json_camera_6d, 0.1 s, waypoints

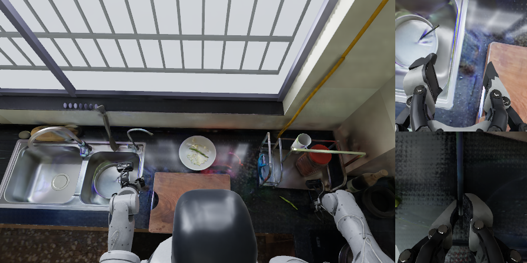R 594 379 1270, 0 34 94, 99 -13 4, 5. L -298 226 1201, -7 -24 97, 99 -11 5, 59. Camera 1516, -1 -44 -90
{"right": {"position": [0.594, 0.379, 1.270], "rotation": [-0.135, -0.931, 0.340, 0.991, -0.127, 0.044], "gripper": 0.005}, "left": {"position": [-0.298, 0.226, 1.201], "rotation": [-0.098, -0.964, -0.248, 0.992, -0.113, 0.049], "gripper": 0.059}}

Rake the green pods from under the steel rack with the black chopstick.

{"right": {"position": [0.573, 0.362, 1.279], "rotation": [-0.170, -0.931, 0.324, 0.985, -0.157, 0.064], "gripper": 0.001}, "left": {"position": [-0.298, 0.226, 1.201], "rotation": [-0.095, -0.963, -0.251, 0.992, -0.111, 0.053], "gripper": 0.060}}
